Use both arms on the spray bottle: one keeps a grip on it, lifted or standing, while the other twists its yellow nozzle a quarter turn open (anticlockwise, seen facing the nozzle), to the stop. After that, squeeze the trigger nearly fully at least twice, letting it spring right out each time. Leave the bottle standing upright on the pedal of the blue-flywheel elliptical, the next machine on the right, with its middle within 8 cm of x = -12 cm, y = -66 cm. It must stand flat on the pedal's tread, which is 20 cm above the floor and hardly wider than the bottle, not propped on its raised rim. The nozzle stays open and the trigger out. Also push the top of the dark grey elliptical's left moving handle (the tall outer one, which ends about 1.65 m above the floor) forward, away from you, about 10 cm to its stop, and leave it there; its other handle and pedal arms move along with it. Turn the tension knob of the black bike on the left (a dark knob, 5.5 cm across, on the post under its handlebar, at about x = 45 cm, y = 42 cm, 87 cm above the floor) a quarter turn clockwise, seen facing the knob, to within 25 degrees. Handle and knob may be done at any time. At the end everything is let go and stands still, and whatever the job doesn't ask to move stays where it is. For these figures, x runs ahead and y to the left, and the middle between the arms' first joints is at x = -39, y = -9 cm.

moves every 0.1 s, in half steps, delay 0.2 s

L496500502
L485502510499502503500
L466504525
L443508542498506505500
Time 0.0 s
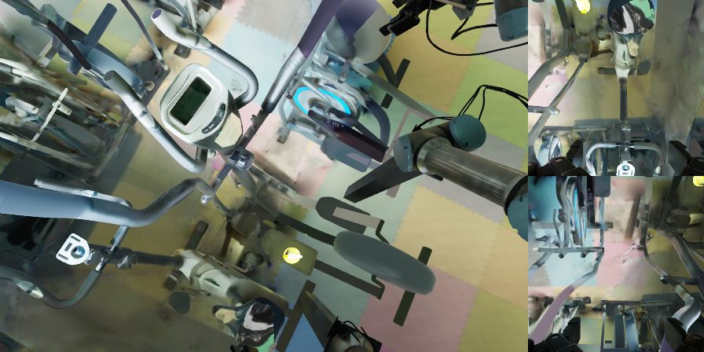C577 R581662394458588521455500411087 L482662192459589521456501410088

L419514560498508508500
L394520576498510513500
L370530592495512516500
L349542603494512519500
L333556612494514522500
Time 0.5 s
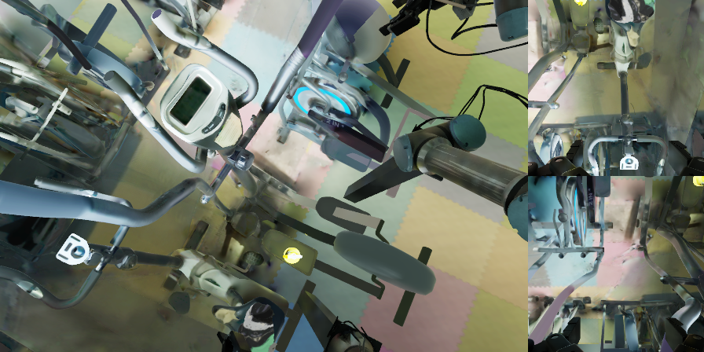C577 R581662394458588521455500411087 L473664199457588521453498412088

L319572619494514522500
L309592622493516524500
L302612622491516525500
L299634617489518526500
L347608586491514521500
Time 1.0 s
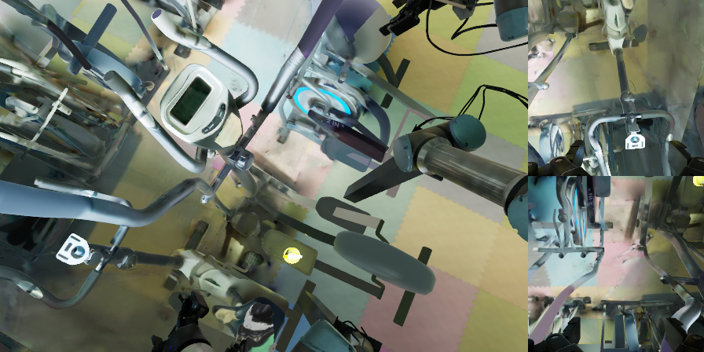C577 R581662394458588521455500411087 L448673216449583522447490416088

L348624581491514521500
L350642575489514522500
L342668573488514525500
L340696567486514528500
L378658548489512522500
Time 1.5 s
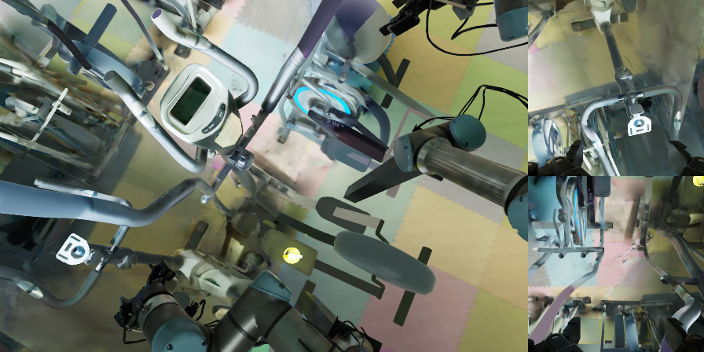C577 R581662394458588521455500411087 L422692231441578523442480421088

L388670536489512522500
L396682527487512523500
L399704516486512524500
L407722505485512527500
L419728494485510527500
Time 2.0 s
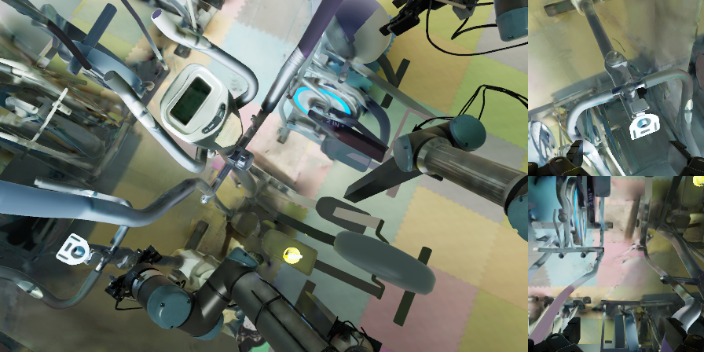C577 R581662394458588521455500411087 L404715239435572522440469426088

L438728482484510525500
L452720471484508525500
L468708463485508522500
L482692455485508519500
L493672454487506518500
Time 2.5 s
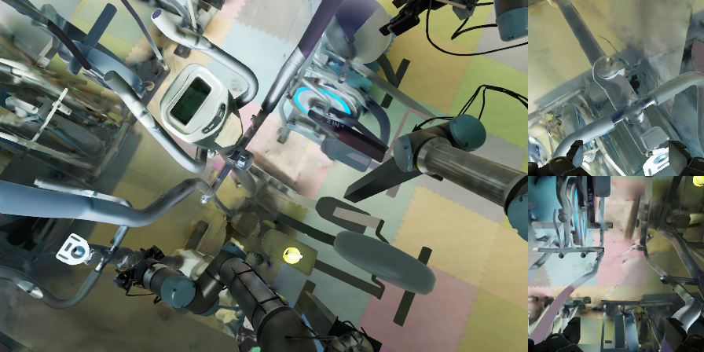C577 R581662394458588521455500411087 L392748239427565521441455432088

L502650453488506516500
L506626458489504513500
L508598464492502511500
L505570472493502508500
L504544482496500505500
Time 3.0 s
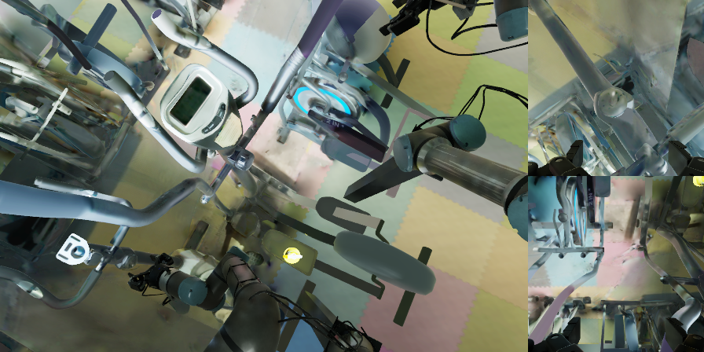C577 R581662394458588521455500411087 L390776232421558519444445438088

L502526487
L501514493
L500508496
L499504498
hold
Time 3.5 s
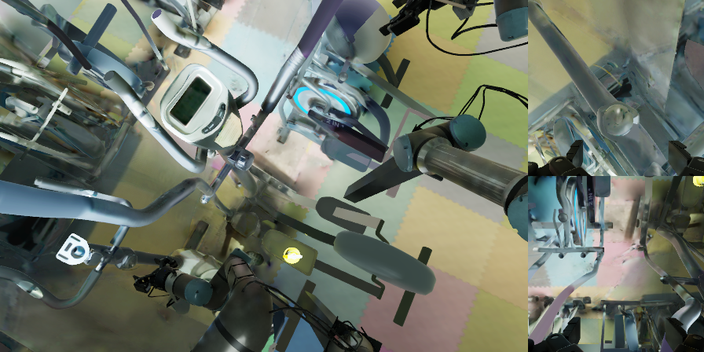C577 R581662394458588521455500411087 L391783230420557518445442440088

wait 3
L489510504
L458532514
L420560525
L388586534
L377598533
L392588527
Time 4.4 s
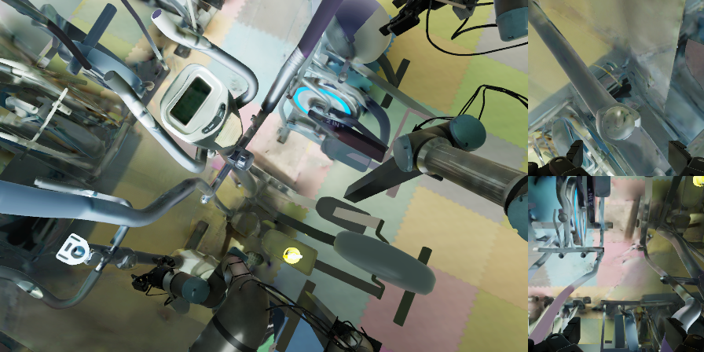C577 R581662394458588521455500411087 L386786231420557518446442440088

L424564519
L456540511
L478522505
L490510503
L496506502
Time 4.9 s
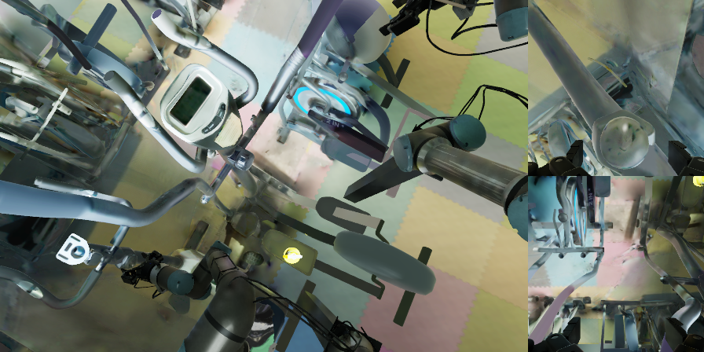C577 R581662394458588521455500411087 L372798234419557518446442440088

hold
hold
hold
hold
hold
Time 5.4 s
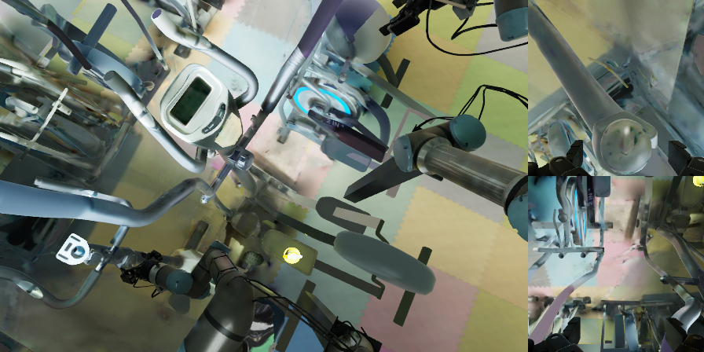C577 R581662394458588521455500411087 L371799235420557518445442440088

L499498498500500500474
L496498497500500500474
L496498497500500500474
hold
L497498499500500500483
hold
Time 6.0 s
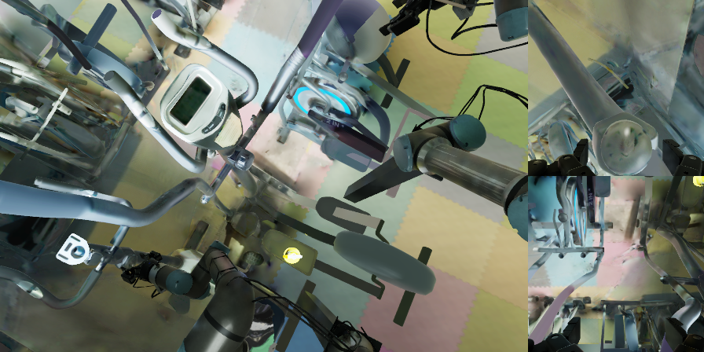C577 R581662394458588521455500411087 L371799234420557518445442440072

hold
hold
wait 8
L500500500500500500486
L500500500500500500486
L500500500500500500486
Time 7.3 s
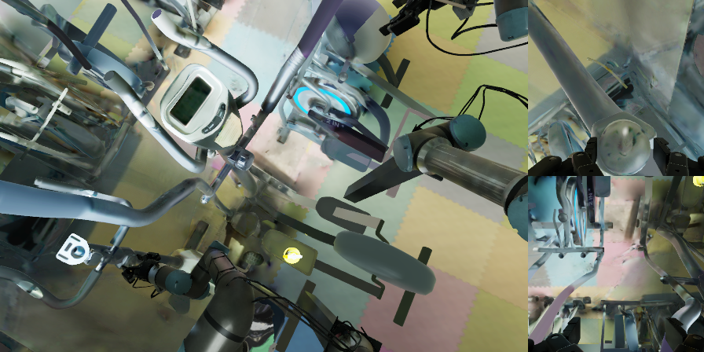C577 R581662394458588521455500411087 L370799234420557518445442440062

hold
L500500500500500500494
L500500500500500500494
L500500500500500500494
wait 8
L500500500462528509485
L500500500425554518490
L500500500389578526490
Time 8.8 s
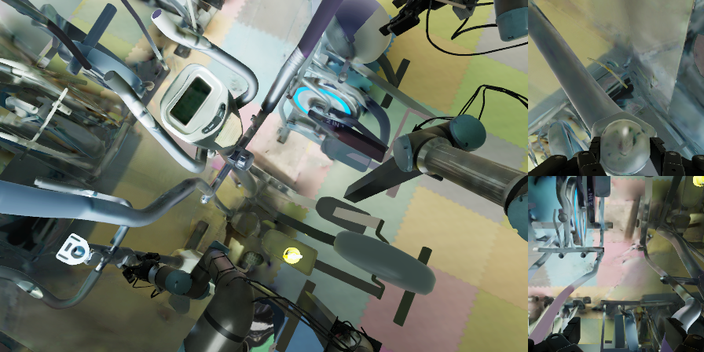C577 R581662394458588521455500411087 L370799234420557518445441441055

L500500500367594532490
L500500500354604534490
L500500500348608535490
L500500500342612536490
L500500500336616537490
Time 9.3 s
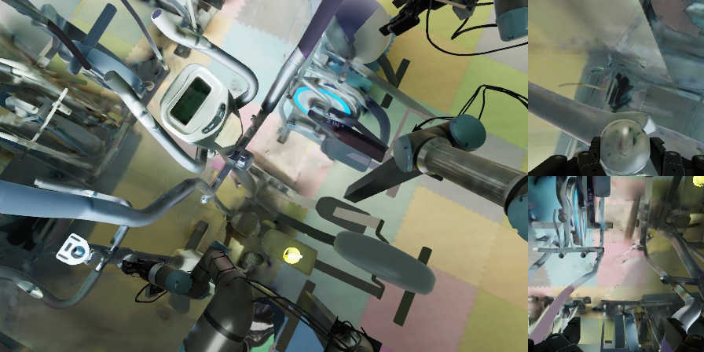C577 R581662394458588521455500411087 L371799234420557518442418501055

L500500500370592530520
L500498500403568523520
L500498500433546516520
L500498500464526509520
L500500500482514505518
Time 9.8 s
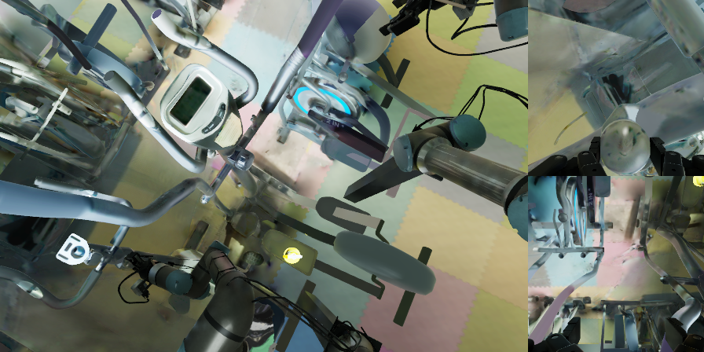C577 R581662394458588521455500411087 L371799234420557518472437573056

L501500502492506502500
hold
hold
hold
hold
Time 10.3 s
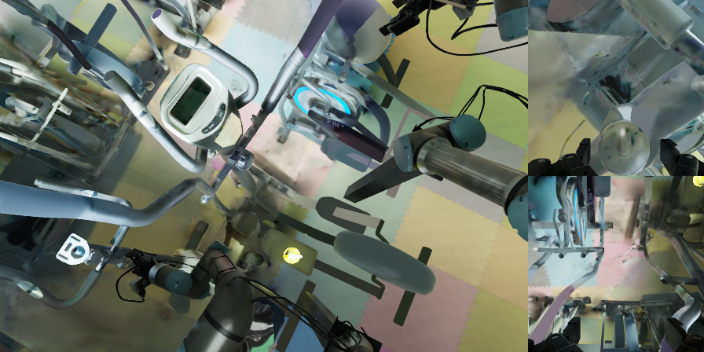C577 R581662394458588521455500411087 L370798234420557518481446582075

L519490497
L535478492
L567454484
L593432479
L614418474
L628408471
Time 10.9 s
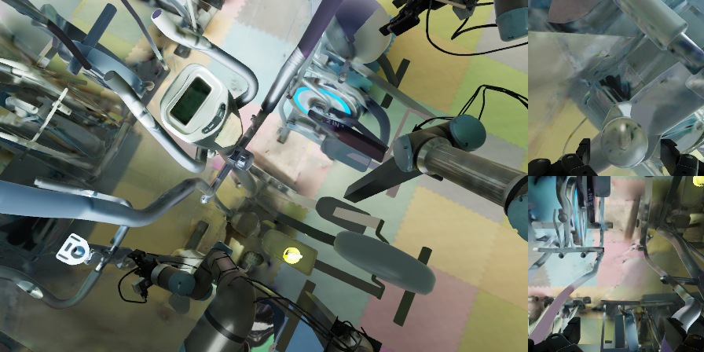C577 R581662394458588521455500411087 L373797234420557518481446582075

L634404470
L638402468
L639402467
L639402467
L605424475
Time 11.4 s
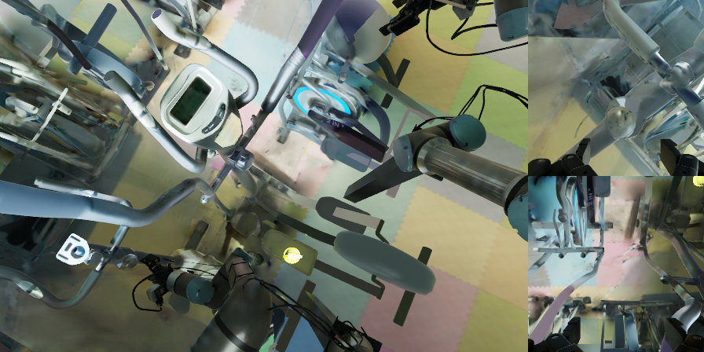C577 R581662394458588521455500411087 L391784230420557518481446582075

L573448483
L540470490
L520486496
L510492497
L504496498
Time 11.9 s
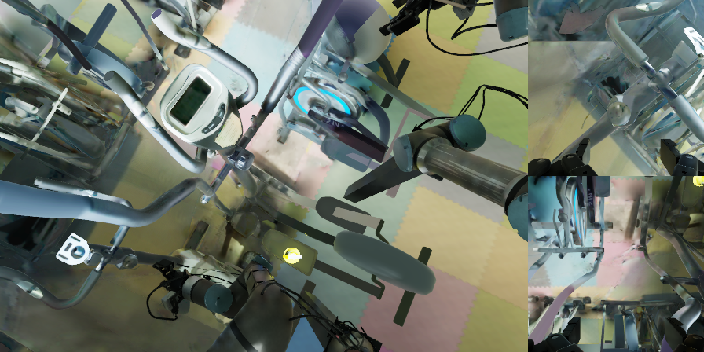C577 R581662394458588521455500411087 L407773226420557518481446582075

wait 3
R498504501
R497512504499496498500
R494526510498490496500
R491546516496482493500
R486568521492472490500
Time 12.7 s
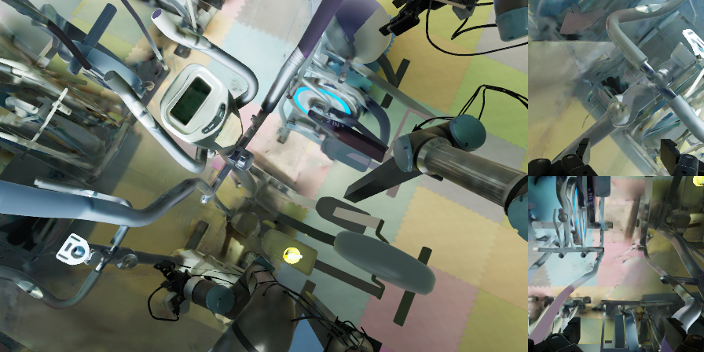C577 R581662394458588521455500410087 L408772226420557518480446582075

R482588526492464489500
R479608528489456488500
R479628528486448487500
R477646524484442488500
R478662519483436489500
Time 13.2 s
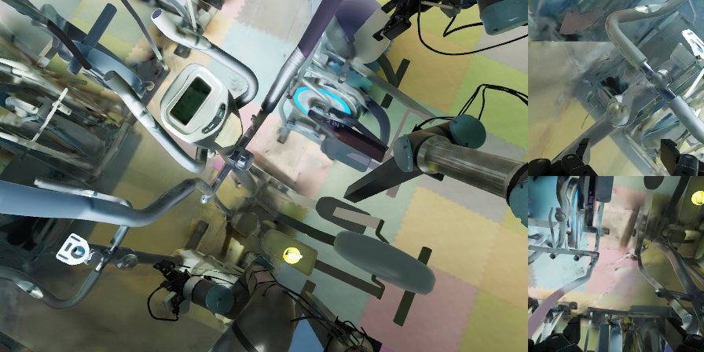C577 R579671397459590514467499406087 L408772226420556518481446582075

R478676510479430491500
R480686502478426494500
R483696489476422497500
R487702475474418503500
R490706460472416506500
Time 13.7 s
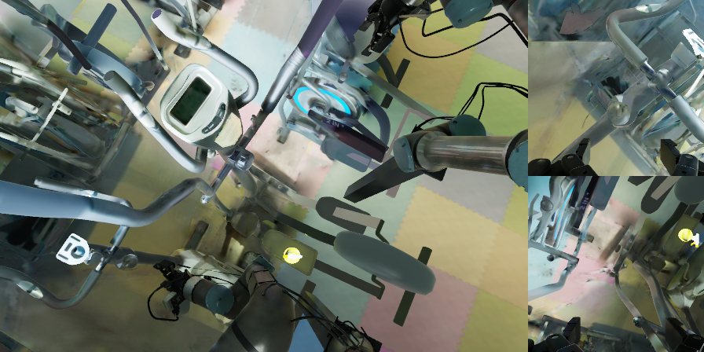C577 R576694400464593493498492400087 L408772226420557518480446582075

R495706446470416512500
R501704431468416517500
R507698417466418521500
R511690403464420526500
R516680391463422532500
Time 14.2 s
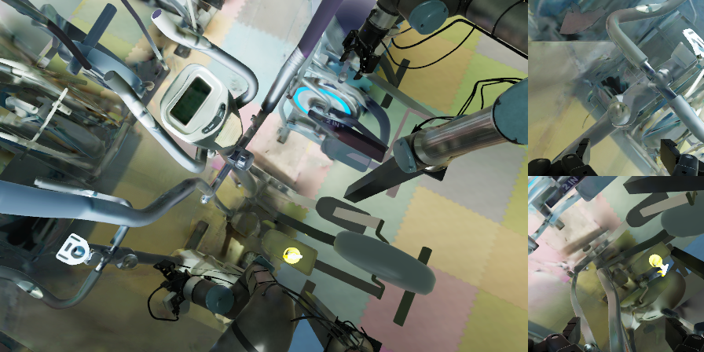C577 R574727395472588463544478413087 L408772226420557518480446582075

R522668381462426535500
R525656375462432539500
R528640368463436541500
R530626367463442541500
R532610366464448543500
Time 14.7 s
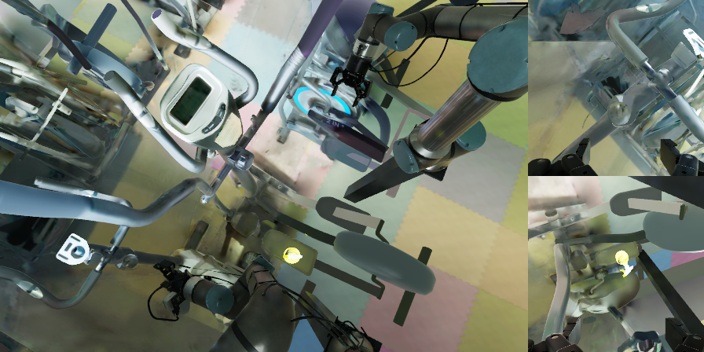C577 R576752381479577439575473440087 L408772226420557518480446582075

R533594368466454542500
R534580374467458541500
R531566382469464540500
R530554392472470536500
R526544406474476532500
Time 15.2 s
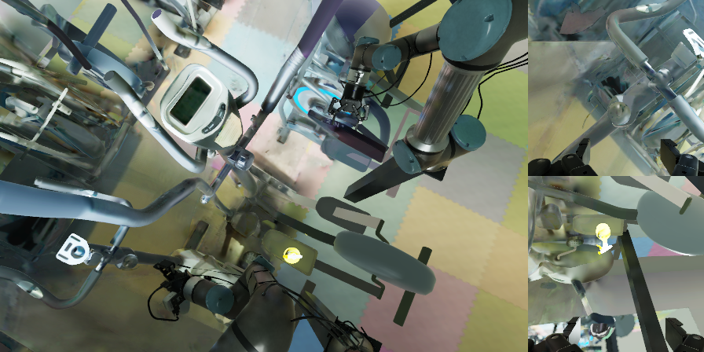C577 R581770361484559421593483468087 L408772226420557518480446582075

R522534420479480528500
R519524435482484521500
R514516454488490516500
R509510470491494509500
R506506481497496506500
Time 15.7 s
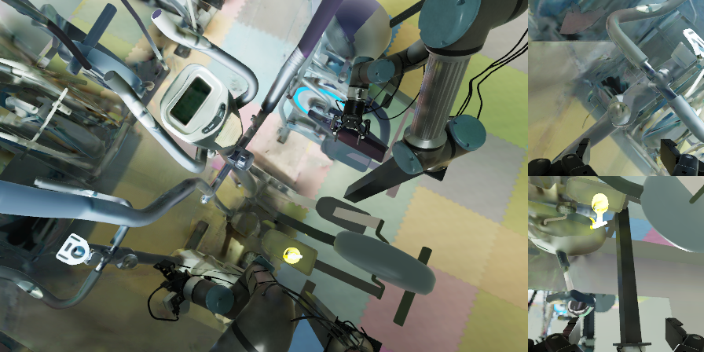C577 R585777347487546412599496483087 L408772226420557518480446582075

R503502489
R502502495
hold
hold
hold
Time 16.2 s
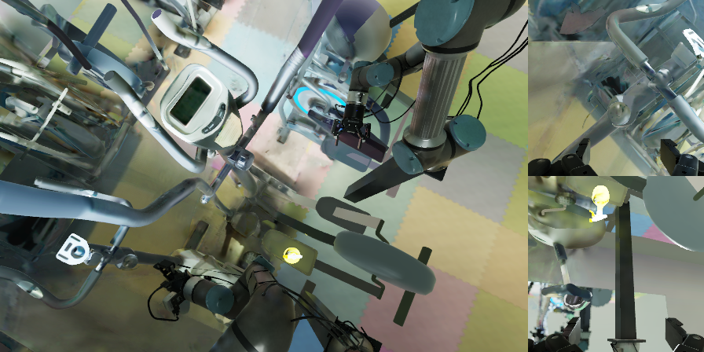C577 R586778343487542410599500486087 L408772226420557518480446582075

L511516517501504497500
L542560559500510488500
L594628622501520477500
L663710682499532462500
L648688658500528466500
L617646618499522473500
L670688632496528463500
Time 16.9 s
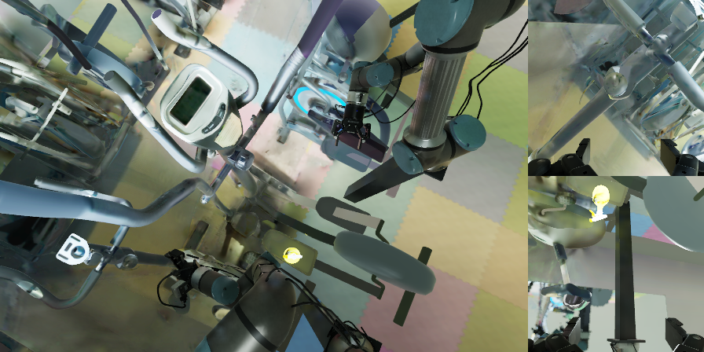C577 R586778343488542410599500486087 L417784238426562524482447583075

L636646599496522472500
L728724629492530456500
L687680596492524465500
L647640568494518472500
L719692567486524462500
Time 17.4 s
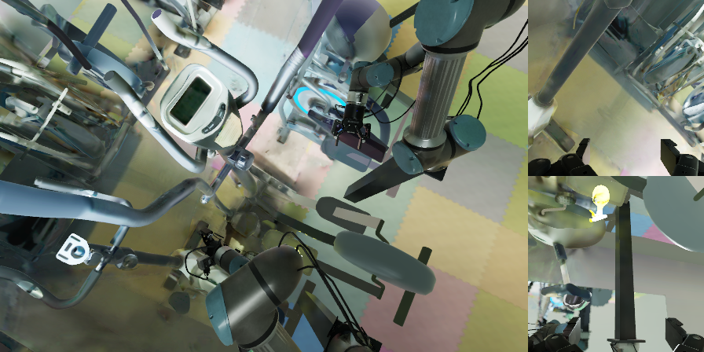C577 R586778343488542410599500486087 L437807256439573532485450585075

L675652545488520470500
L774726539480528454500
L723680520483522464500
L670638507485516472500
L729676477476520465500
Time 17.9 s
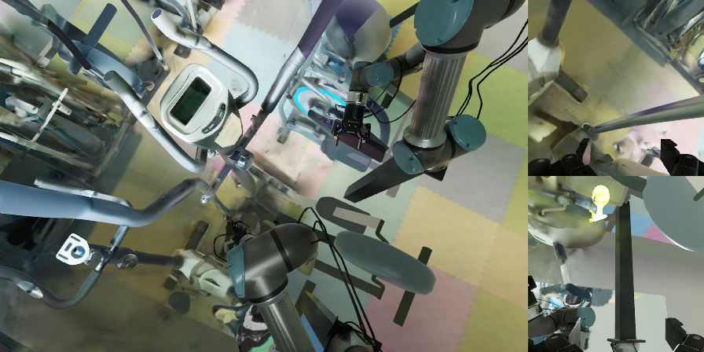C577 R586778343488542410599500486087 L471836269460585534487458590075

L677636474481516474500
L751688433469522464500
L696648438474518473500
L735676392464520467500
L677632408470514475500
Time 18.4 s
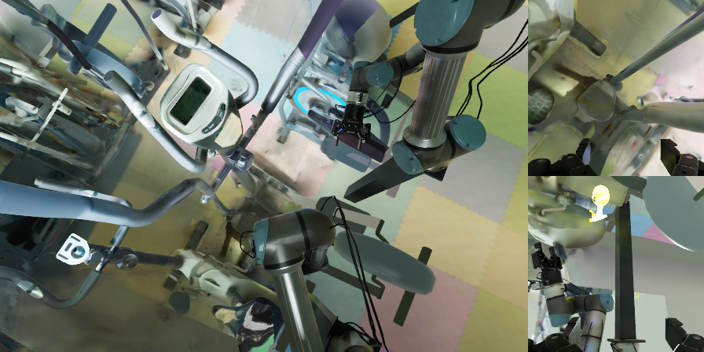C577 R586778343488542410599500486087 L502861267478594528490470595075

L694646367463516475500
L639606392472512481500
L644610367467512482500
L627600362469512485500
L605584374473510488500
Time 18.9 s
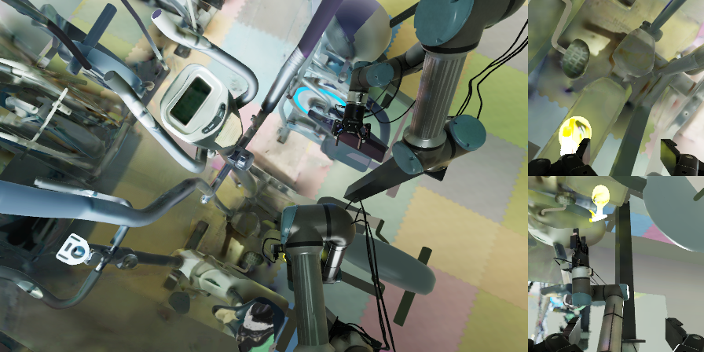C577 R586778343488542410599500486087 L531882252493599513495486599075

L572560406479506491500
L542536438486504496500
L521520463492502498500
L509510479
L505506488
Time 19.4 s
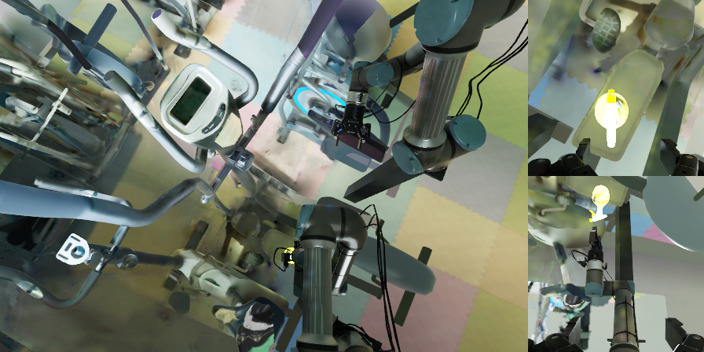C577 R586778343488542410599500486087 L545893237500600502499498600075

L502504492
L502504495
L500502496
hold
hold
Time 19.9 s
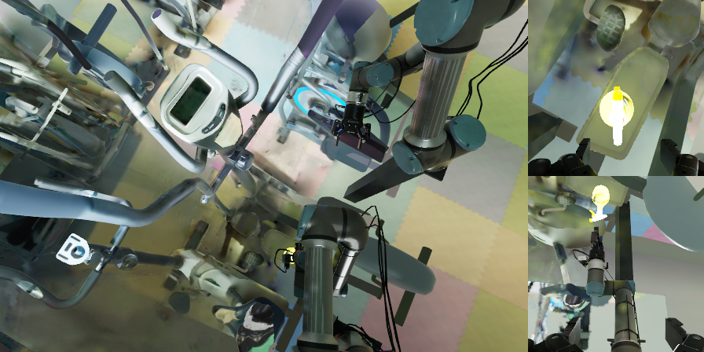C577 R586778343488542410599500486087 L546894235500600500500500600075

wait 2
L499532503
L502604499
L502672492
L501688486
L502652487
L501600490
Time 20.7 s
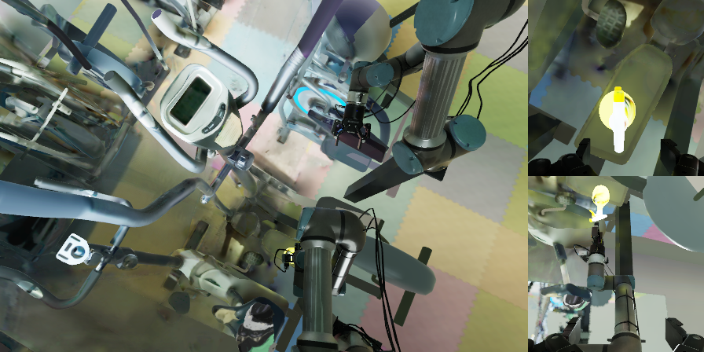C577 R586778343488542410599500486087 L546904235500600500500500600075

L501556493
L501528497
L501512497
L502506499
hold
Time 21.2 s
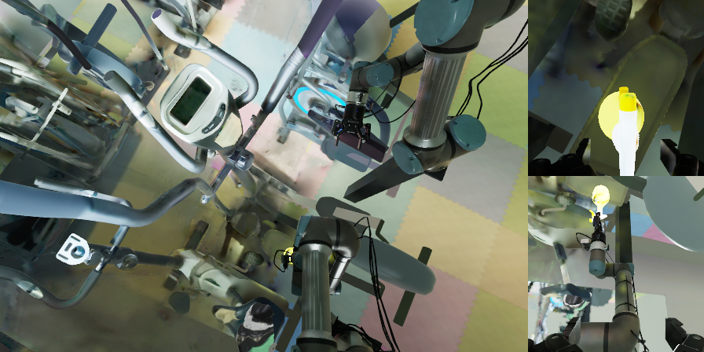C577 R586778343488542410599500486087 L547919233500600500500500600075

hold
hold
hold
hold
L498496501500498500461
L499496503500498500461
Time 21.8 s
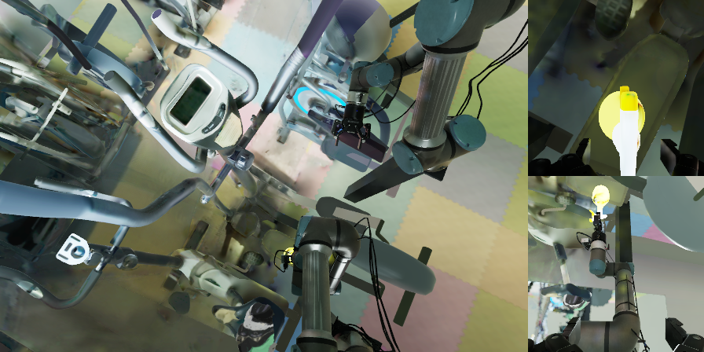C577 R586778343488542410599500486087 L547920233500600500500500600075

L499496503500498500460
L498496505
L499498503500498500460
L499500503500500500460
L498500501500500500464
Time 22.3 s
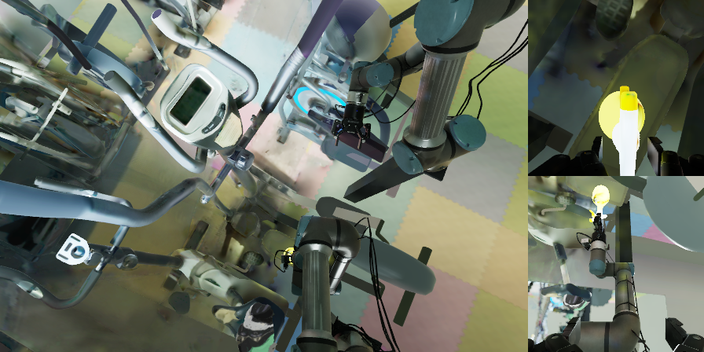C577 R586778343488542410599500486087 L547920233500600500499500600044

L498502501500500500466
L500478500500500500471
L500456500500500500475
L504410507500498500475
L506374515500494500475
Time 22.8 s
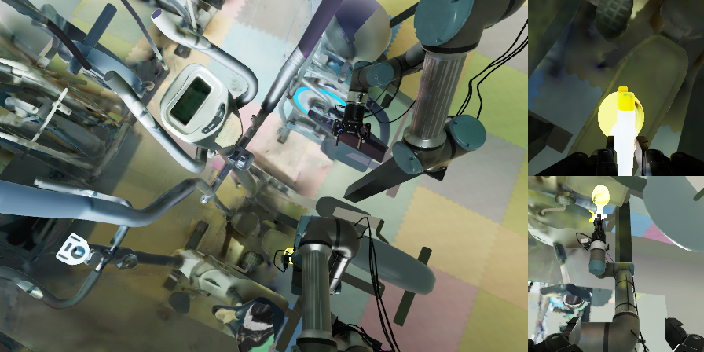C577 R586778343488542410599500486087 L547919233500600500499500600026

L515350535500486500490
L523338554500478500490
L531336574502468499490
L526376561502472499490
L531378570500468500490
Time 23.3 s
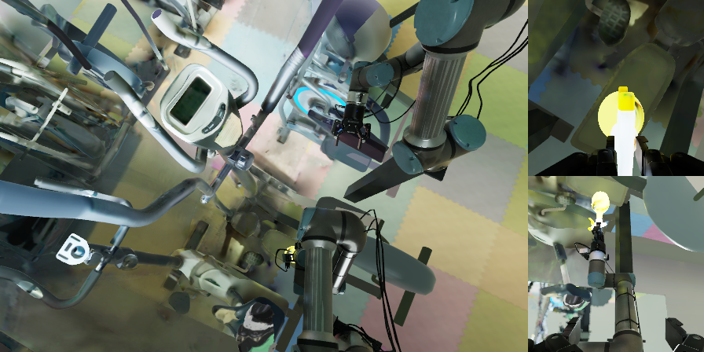C577 R586778343488542410599500486087 L548901237500600500494500600026

L534378575500466500490
L539368588500460500490
L542358598500456500490
L544352601500454500490
L534386579500466500490
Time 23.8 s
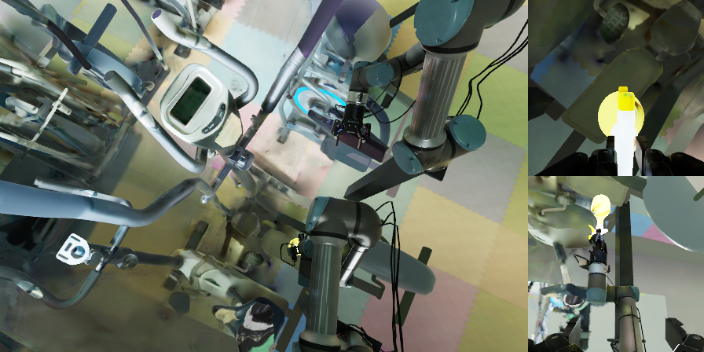C577 R586778343488542410599500486087 L552881249500600500476500597026

L534384579500464500490
L535382581500464500490
L540370590500460500490
L542360598500456500490
L545352603500454500490
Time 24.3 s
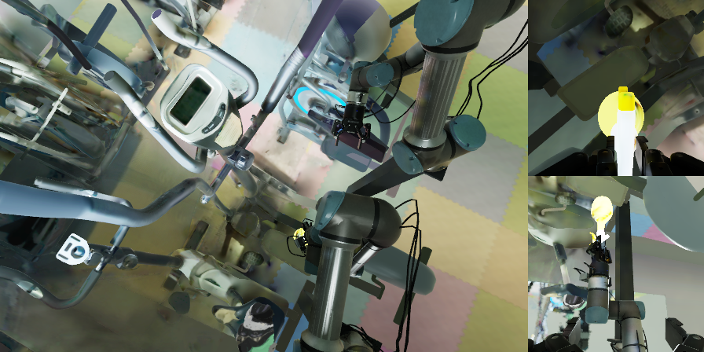C577 R586778343488542410599500486087 L558863262500600500456500590026

L536386578500464500490
L537384580500464500490
L538380582500464500490
L541370592500460500490
L544358601502456499490
